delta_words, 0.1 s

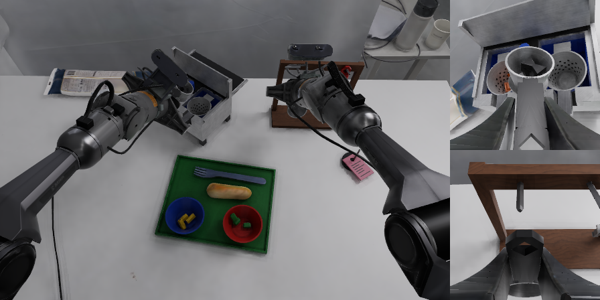R 167 567 516, 2 73 68, 100 1 -5, 20. L -119 552 485, 21 65 73, 73 40 -56, 20. Camera 722, 0 84 54, 100 0 0

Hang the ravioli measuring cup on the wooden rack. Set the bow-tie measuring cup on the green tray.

R left 3 up 3 away 11 tipaway 1 tipleft 2 close 20 L close 20
